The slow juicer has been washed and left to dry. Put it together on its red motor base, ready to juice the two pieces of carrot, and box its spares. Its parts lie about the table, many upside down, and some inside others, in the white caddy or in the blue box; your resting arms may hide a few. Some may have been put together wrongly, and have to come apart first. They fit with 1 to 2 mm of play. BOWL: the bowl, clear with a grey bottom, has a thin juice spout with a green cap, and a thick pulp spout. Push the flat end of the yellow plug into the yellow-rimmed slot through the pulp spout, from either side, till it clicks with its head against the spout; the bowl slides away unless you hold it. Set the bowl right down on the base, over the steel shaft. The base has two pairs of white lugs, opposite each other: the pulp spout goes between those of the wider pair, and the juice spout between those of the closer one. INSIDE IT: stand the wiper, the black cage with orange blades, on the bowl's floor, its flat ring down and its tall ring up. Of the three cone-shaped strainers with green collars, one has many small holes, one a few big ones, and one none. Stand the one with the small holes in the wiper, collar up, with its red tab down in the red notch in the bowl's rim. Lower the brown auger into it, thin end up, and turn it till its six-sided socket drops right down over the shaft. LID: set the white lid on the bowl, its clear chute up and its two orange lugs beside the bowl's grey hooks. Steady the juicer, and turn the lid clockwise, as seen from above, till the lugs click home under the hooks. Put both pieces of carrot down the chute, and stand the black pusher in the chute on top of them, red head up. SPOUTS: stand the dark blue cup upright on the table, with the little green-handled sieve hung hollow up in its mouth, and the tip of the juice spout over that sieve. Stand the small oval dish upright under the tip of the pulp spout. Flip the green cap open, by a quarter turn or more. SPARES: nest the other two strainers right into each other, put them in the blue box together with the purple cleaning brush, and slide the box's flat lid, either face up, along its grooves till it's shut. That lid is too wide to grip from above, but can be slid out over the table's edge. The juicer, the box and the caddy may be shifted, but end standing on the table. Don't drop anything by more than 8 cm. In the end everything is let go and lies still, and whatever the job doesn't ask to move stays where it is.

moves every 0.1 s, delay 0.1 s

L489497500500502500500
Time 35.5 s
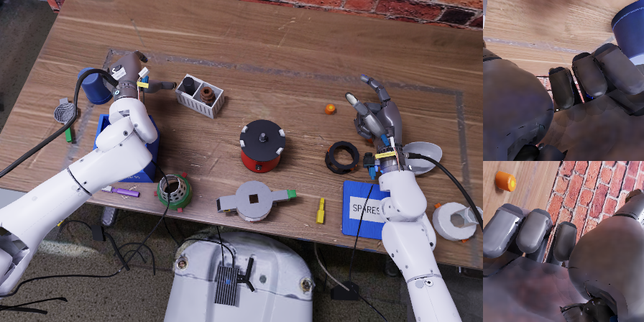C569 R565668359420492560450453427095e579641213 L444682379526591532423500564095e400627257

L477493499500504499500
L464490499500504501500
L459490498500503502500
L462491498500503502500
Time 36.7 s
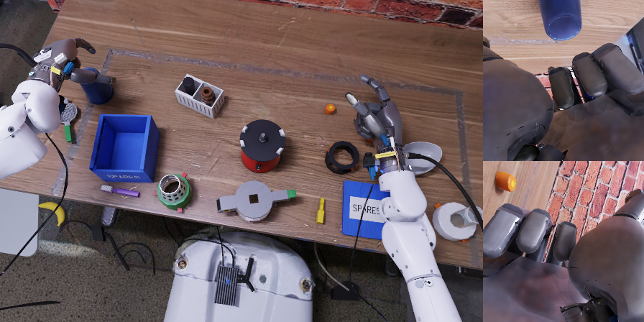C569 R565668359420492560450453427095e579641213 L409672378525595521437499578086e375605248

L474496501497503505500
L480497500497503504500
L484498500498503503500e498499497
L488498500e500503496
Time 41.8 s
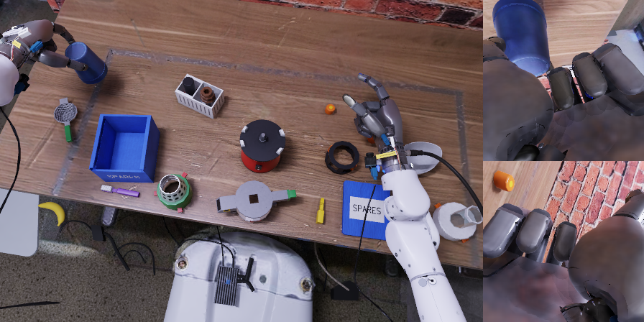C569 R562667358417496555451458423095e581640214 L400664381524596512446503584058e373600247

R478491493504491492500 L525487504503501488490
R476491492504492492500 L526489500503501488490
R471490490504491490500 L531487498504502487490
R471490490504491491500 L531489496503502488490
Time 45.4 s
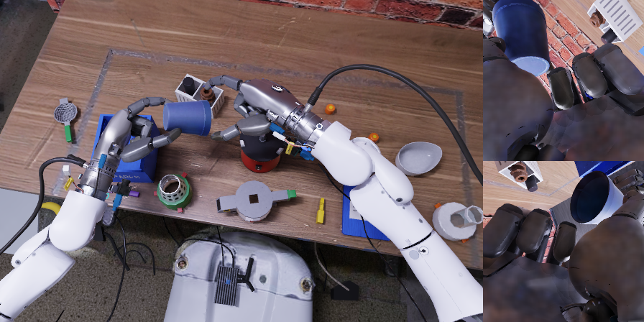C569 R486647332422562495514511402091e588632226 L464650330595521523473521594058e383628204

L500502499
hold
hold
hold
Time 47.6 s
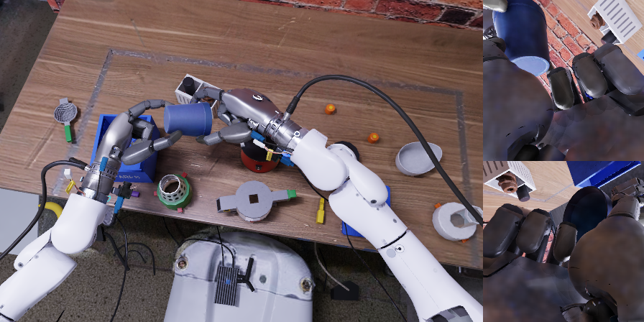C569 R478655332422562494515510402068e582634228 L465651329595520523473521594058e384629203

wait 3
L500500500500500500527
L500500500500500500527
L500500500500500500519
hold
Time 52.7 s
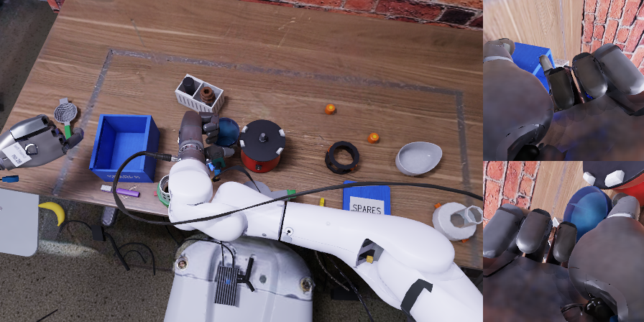C569 R490679337573550547554500416068e557620258 L396675333486568572582467547038e366600213

L485526504509505516500
L487525504509505515500
L488522504508504513500
L492516504506503509500
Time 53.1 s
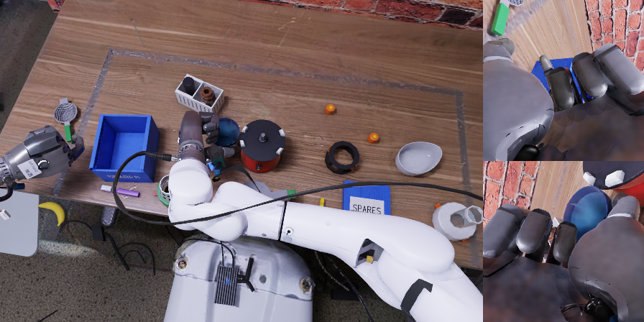C569 R490679337573550547554500416068e557620258 L390685335477553581591482537038e366602214

L494513504505503507500
L494511505505502507500
L495509505504502507500
L496507504503502506500
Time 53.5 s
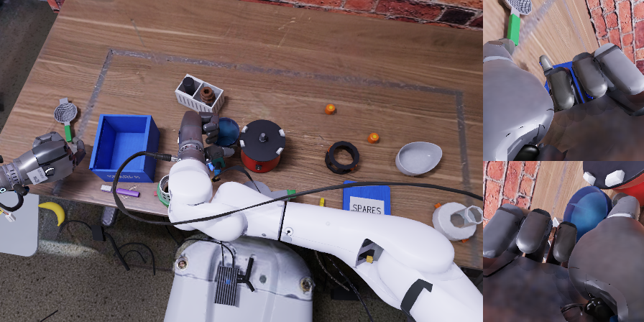C569 R490679337573550547554500416068e557620258 L387690336475544586594491532038e368605215

L497506504503501504500
L497505504503501504500
L497505504504502505500
L497505505504502506500
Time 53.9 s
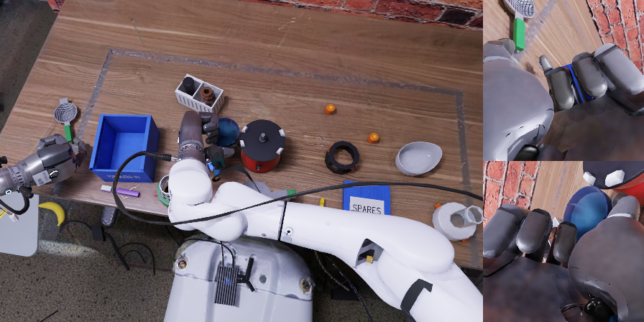C569 R490679337573550547554500416067e557620258 L386692337474539589595496530038e368607216

L498504504503501504500e500500505
L499501502
hold
hold
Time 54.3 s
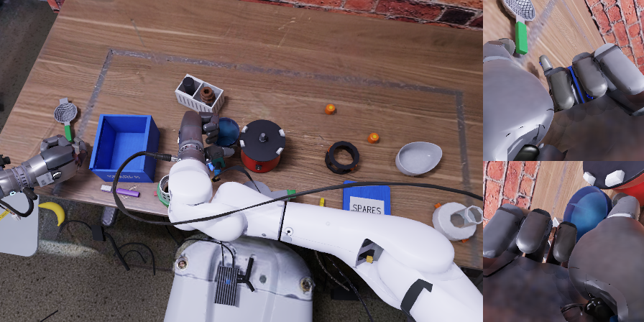C569 R490679337573550547554500416067e557620258 L385694339474534590596500528038e369607217

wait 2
R499504499500500499490
R498508499500500498490
R498510498
R499509499
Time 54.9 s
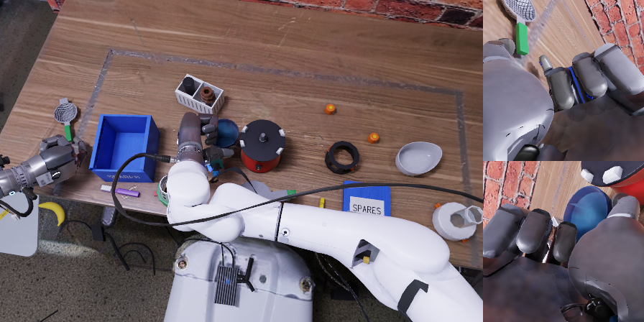C569 R490680337574548547554499416067e556620258 L385694339474534590596500528038e368607217

R499508500
R499506500
R499506500
R500507500
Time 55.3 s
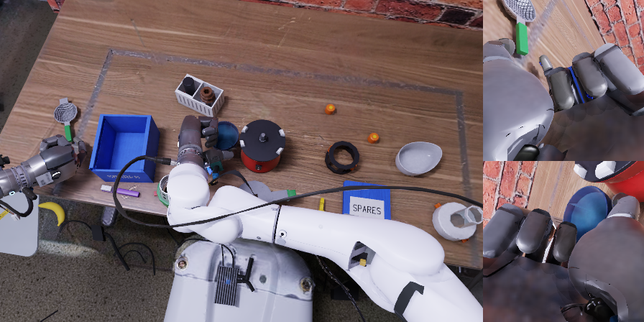C569 R489683337574548547554499416067e555621257 L385694339474534590596500528038e368607217

R500505500
R500503499
R499502499
R499502499
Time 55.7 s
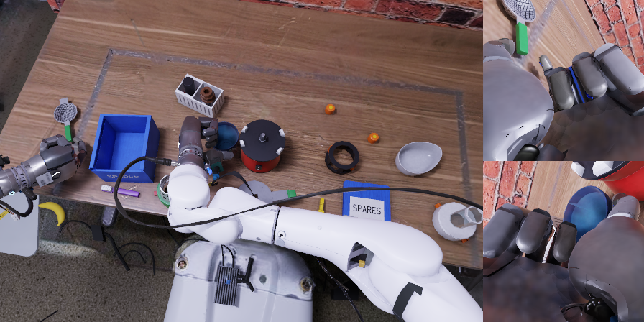C569 R489684337574548547554499416067e554622257 L385694339474534590596500528038e368607217

R500502499
R500502499
R500502499
R500502499
R500502499
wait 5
R500502499500500500526
R500502499500500500526
R500502499500500500519
R501498501
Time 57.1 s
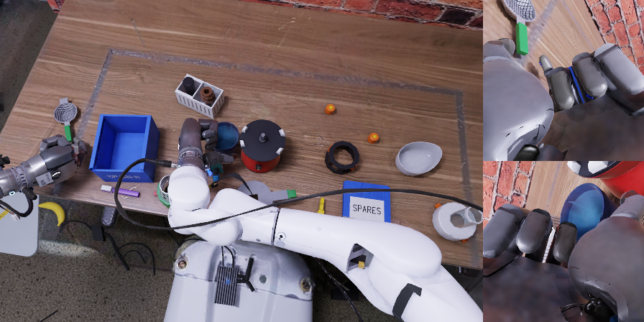C569 R489685336574548547554499416086e554622257 L385694339474534590596500528038e368607217

R501497502
R500497502
R500497502
R491491495
R481486489
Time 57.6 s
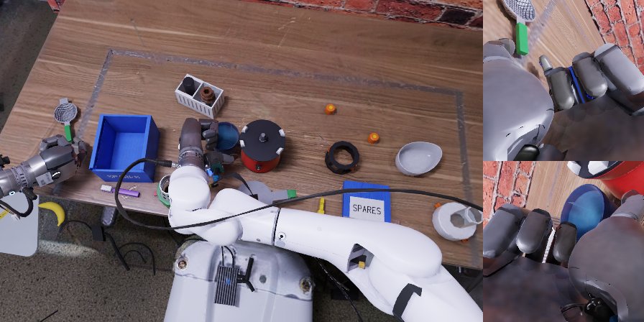C569 R489685336574548547554499416087e554622257 L385694339474534590596500528038e368607217

R473483486
R475483486
R485490492
R494496497
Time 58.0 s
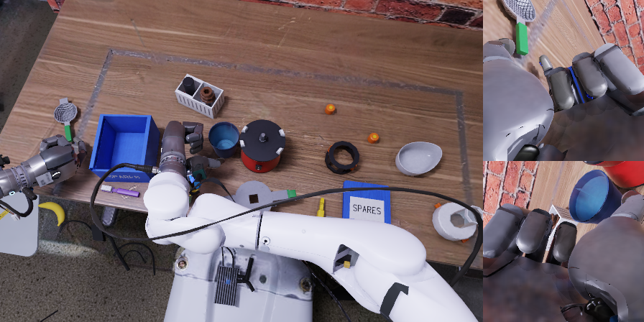C569 R480679331574548547554499416087e549622257 L385694339474534590596500528038e368607217

hold
hold
hold
L498505509
L496510516
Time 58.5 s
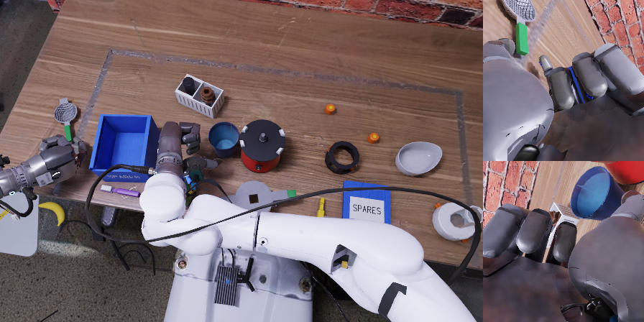C569 R480678331574548547554499416087e548622257 L385694339474534590596500528038e369608218

L497507514
L498503514
L497504513
L497504513
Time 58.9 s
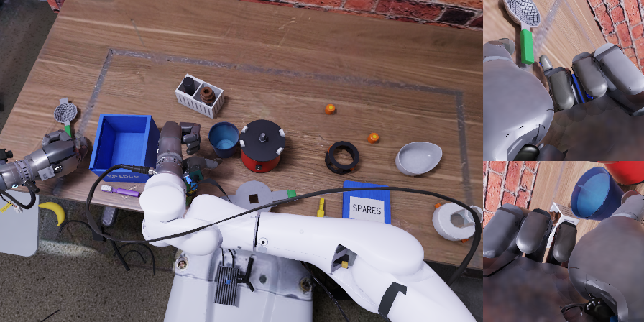C569 R480678331574548547554499416087e548622257 L383697344474534590596500528038e371612222

L498502511e502501512
L499502509e501499511
L498502505
L498501506
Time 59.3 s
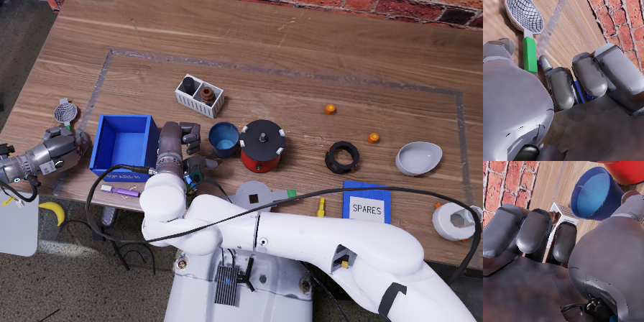C569 R480678331574548547554499416087e548622257 L382698347474534590596500528038e373613227

L498501507
L499502507
L500502505
L500502503499499500463
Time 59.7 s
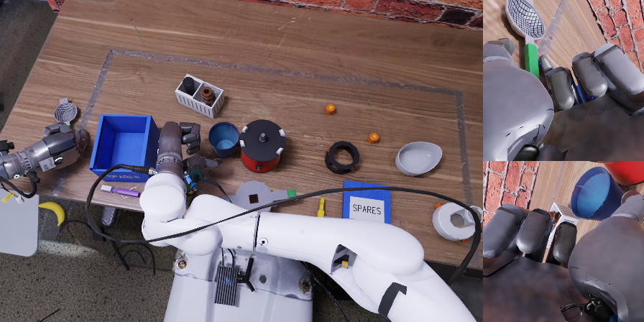C569 R480678331574548547554499416087e548622257 L382699350474534590596500528038e374614229

L500502501499499500463e499497502
L501501500500500500493
L501501499500501501493
L500500500500500500493
